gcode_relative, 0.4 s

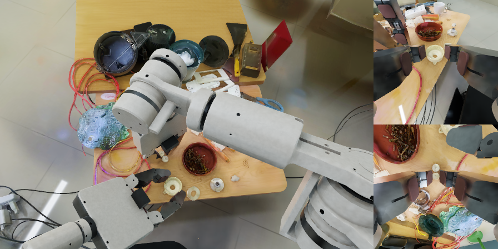R 512 -112 7, 0 -1 -100, -49 87 -1, 28. L 404 -139 32, 40 -68 -61, -87 -50 0, 59. Base. Camera 235 -67 813, 42 -15 -90, -10 -99 12

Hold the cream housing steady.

T1 G91 G1 X3.1 Y1.7 Z-0.6 A0.0 B0.1 C0.2 S29.4
T2 G91 G1 X0.0 Y0.0 Z0.0 A0.0 B0.0 C0.0 S58.7
